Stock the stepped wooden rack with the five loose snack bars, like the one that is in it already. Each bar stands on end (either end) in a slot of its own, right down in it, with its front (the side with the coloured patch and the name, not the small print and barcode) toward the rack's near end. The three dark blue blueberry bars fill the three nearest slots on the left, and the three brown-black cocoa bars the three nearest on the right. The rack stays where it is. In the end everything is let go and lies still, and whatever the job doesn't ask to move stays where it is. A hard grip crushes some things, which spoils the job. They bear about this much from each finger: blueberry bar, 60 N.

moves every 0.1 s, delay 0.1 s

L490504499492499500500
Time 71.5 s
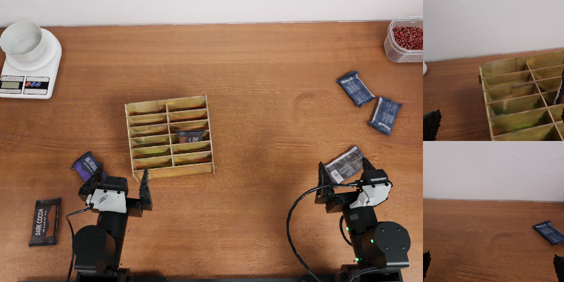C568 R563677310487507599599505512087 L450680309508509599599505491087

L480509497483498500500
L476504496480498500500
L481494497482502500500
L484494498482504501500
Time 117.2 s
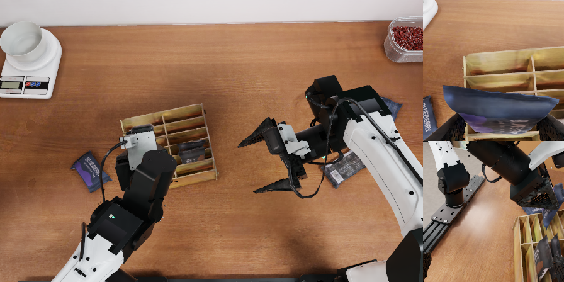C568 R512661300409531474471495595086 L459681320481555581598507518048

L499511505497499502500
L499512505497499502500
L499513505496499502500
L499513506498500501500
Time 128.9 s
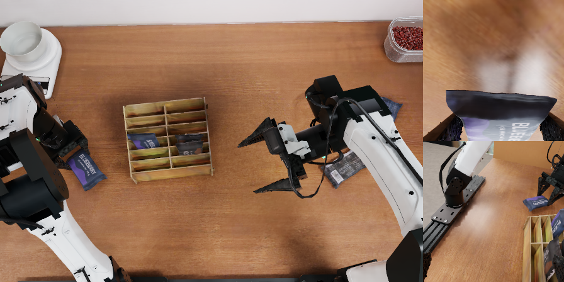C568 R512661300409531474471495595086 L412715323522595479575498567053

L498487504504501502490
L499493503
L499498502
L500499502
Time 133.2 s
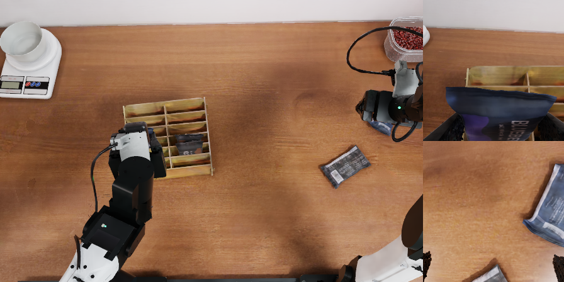C568 R596697349490591539598516486086 L458676325490538592599499511050

R536509513492521491500 L496514499498499502490
R533509511493519491500 L497514499498499502504
R532508510493517491500 L497512498497499502500
R532510513494517491500 L498506499498499501490
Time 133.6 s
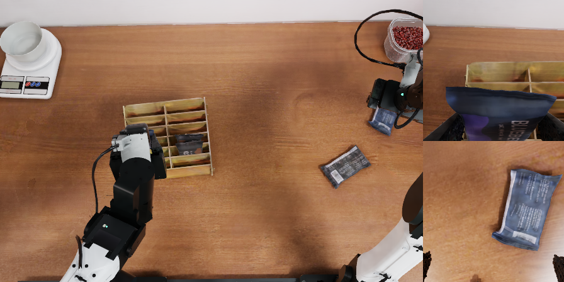C568 R605700354502595532594509467086 L458679325490539591599501511050

R526509508495514493500 L498502500
R521510505496511494500 L499502500500499500504
R518509504497508494500 L500502499
R516510503497506495500
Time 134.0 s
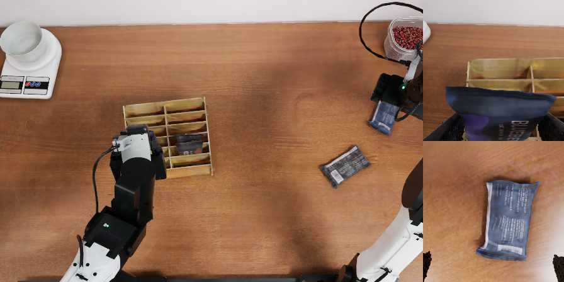C568 R609704356508596527591504458086 L457680325489540591599501512050

R514508503498505495500 L500499500500500500490
R512507504499504495500
R512507504500503496500 L500499500500500500504
R510510504500503496500
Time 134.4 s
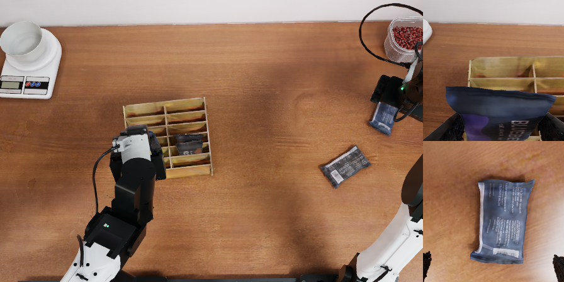C568 R610705356510596527590503456086 L457680325488540591599502512050

R509513501499502496500
R508514499498502497500
R507514495496502497500
R507513495496502497500
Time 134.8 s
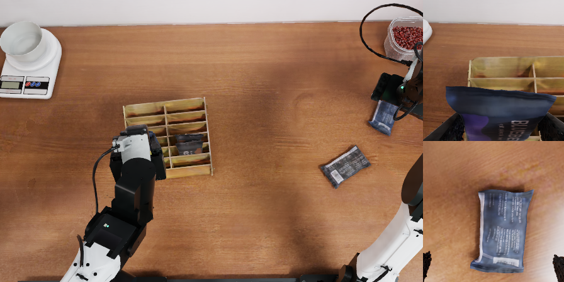C568 R610706357511595529590503456086 L457680325488540591599502512050

R507512496496502497500
R507512496496502498500 L500498501
R506512496497502498500 L500498501
R506509497497502498500 L501498501
R504504498 L501498501
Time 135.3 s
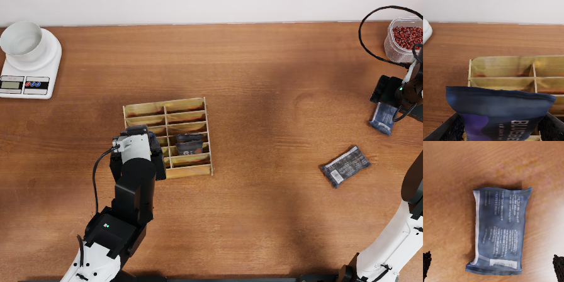C568 R611708357512596526589501455086 L457680325488540591599502512050

R503502499
hold
hold
hold
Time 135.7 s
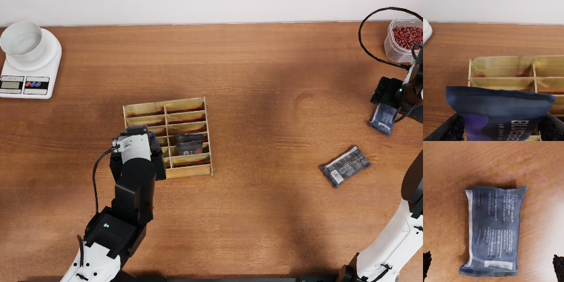C568 R612709356514596525589499454086 L457680325488540591599502512050

L501498501
L500498501
R497509496 L500502501
R494520491501502500500 L500506501499500500500
R493528487500502500492 L501510500497501501500
R492525487499502500492 L501513500496501502500
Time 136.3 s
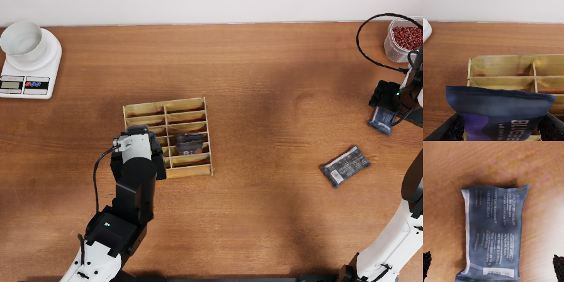C568 R612716354514596525588500453082 L457681325488541590599503512050

R495516496 L502515500496501502500
R497514500 L502518501495501502500
R499515503 L501519501495500502500
R499519502 L501519501495500502500
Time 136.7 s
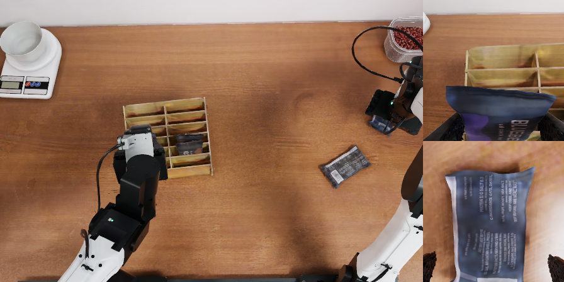C568 R612720354515595526587500451078 L458686326487545588599505512050

R497515500 L500521499498501501500
R496508499 L499523498501500499500
R496505499 L498530494502501499500
R497506499 L498535492501501499500
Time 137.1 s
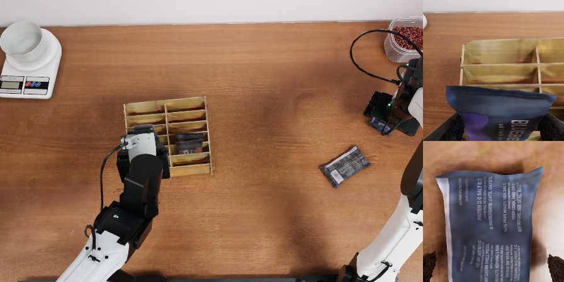C568 R612723354515595526587499451078 L458689327488542590599503512050

R496506498 L497537491501501499500
R496506498 L497536491501501499500
R497506497499500501465 L497529491
R497506497499500501465 L497522491497501501500
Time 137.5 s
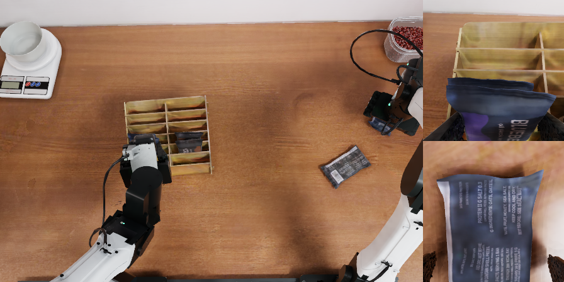C568 R612723355515595527587500451059 L458697326489538592599500512050

R497506495498500501484 L498513493
R497506495498500501494 L498511494
R497505495498500501494 L498512493497501501500
R498505495498500501494 L498511493497501501500
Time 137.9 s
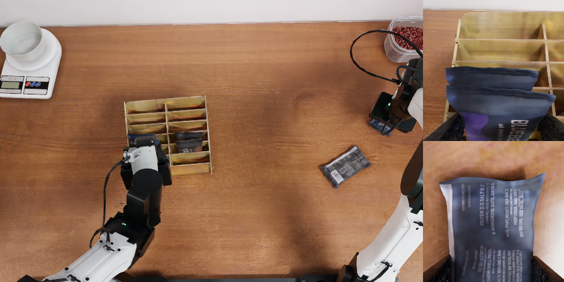C568 R612723355515595527587500451049 L458697326489538592599500512050

R498499495498500501504 L498509495
R498492495 L499507496
R497484495 L499506496
R497477495 L499506497
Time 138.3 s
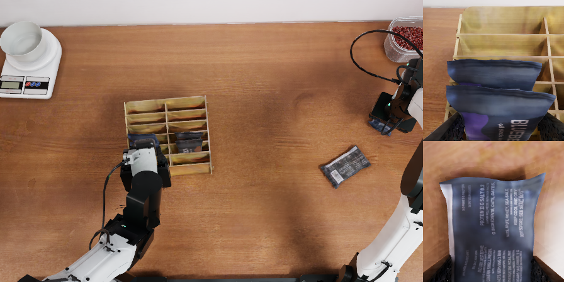C568 R612723354515596526587500451049 L458698326489538592599500512050

R498472498 L499505497
R500468504503499499500 L499505497
R501465508505499498500 L499505497
R502463511506499498500 L499505498
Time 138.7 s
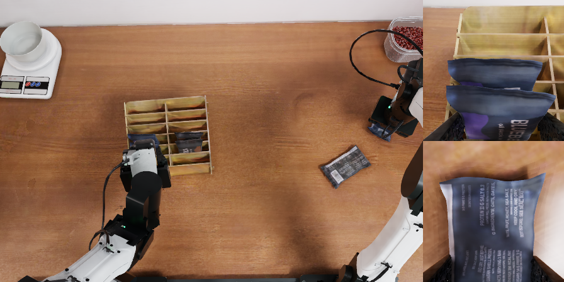C568 R610722350513597519587498451049 L457698325489538592599500512050

R503461513507500497500 L499504498
R504459516509500497500 L499504498
R504457517510499497500 L499503499
R504455518510499497500 L499503499
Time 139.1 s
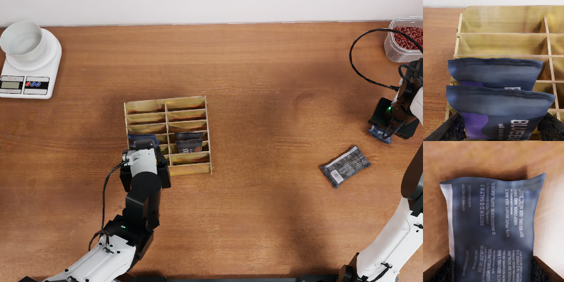C568 R610722348512598516587498451049 L457698325489538592599500512050

R505456519511499496500 L499503499
R505458521511499496500 L500502499
R505460520511499496500 L500502499
R505461520511499496500 L500502499
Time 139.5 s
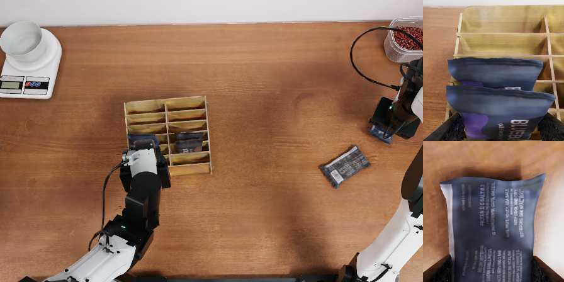C568 R610721348511598516587498451049 L457698325489538592599500512050

R505461520511499496500 L500502499
R505461519511499496500 L500502499
R504465517509499497500 L500502500
R502478511506499498500 L500502500
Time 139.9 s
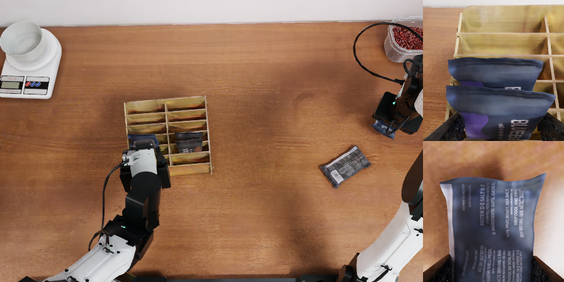C568 R611713352514596524587499451049 L457698325489538592599500512050

R500493504
R498503499
R498504499
R499504499
R499504499
R499504499
R499504498
R499504498
R499504499
R499504499
R499504499
R486498493503495504500 L500500500500500500520
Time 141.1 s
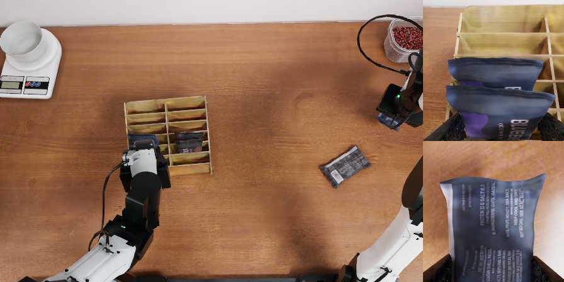C568 R611710353515595526587499451049 L457698325489538592599500511049

R473493487508489506500 L500500500500500500520
R475489487508490506500 L501495502502500499511
R471478491512487507500 L503488506505500497500
R467477491514485508500 L504488506505500497500
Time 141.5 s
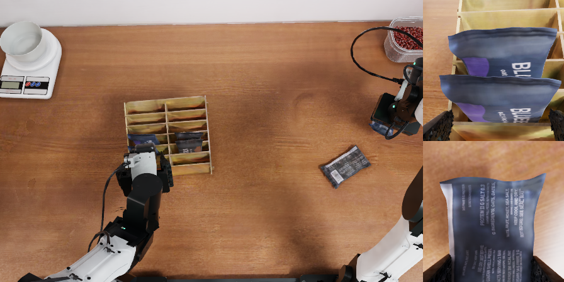C568 R605709349509594533591506459049 L456703323488542590599504512068

R471484490510488507500 L503488506504500497500
R469484491510487507500 L504484491504500498500
R468484491512486508500 L505478477504500498500
R470485489510487508500 L504477476505499497500
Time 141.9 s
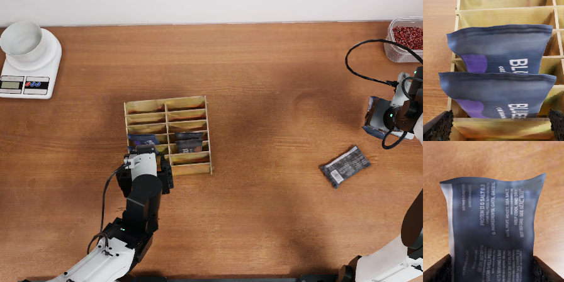C568 R596706345498590543595515472049 L458702319490544589600505508068

R468482490512485508500 L503473476507499496518
R464482489513484509500 L504475472505501496518
R468485489511486508500 L503475478506501495509
R465483489512485508500 L507471491507506493500
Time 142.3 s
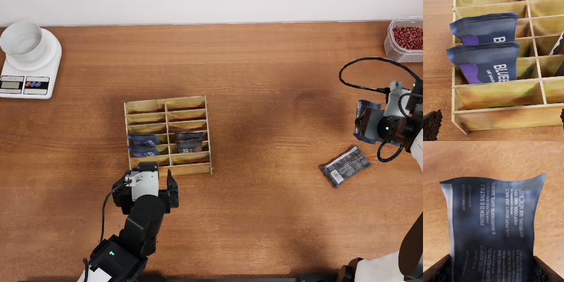C568 R588701341486585551596524487049 L460696310497542591600504502086

R462482487513483509500 L510473498505512494500
R468485489510486508500 L512476501504513495500
R467483489511485509500 L518472502504517496500
R463482487513484509500 L522468501504522496500
